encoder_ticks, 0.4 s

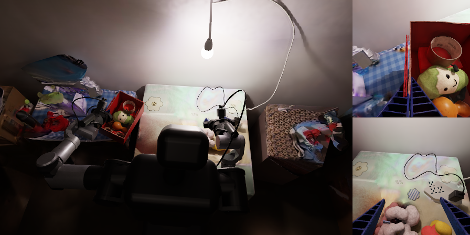R joints -10 -6 -7 -138 -15 86 -94, 440 -214 257, 81 14 -57, 16 -99 -2, 103. L joints -5 79 -21 -95 63 13 89, 486 433 192, 81 -14 -57, -29 -94 -18, 4. Camera -168 -14 1337, 48 2 -88, 7 -100 1
1931,1976,1970,474,1877,3025,983,103,1986,2946,1814,964,2763,2198,3064,4

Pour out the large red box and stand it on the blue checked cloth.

1931,1976,1970,474,1877,3025,983,103,2000,2889,1887,873,2594,2286,3047,0
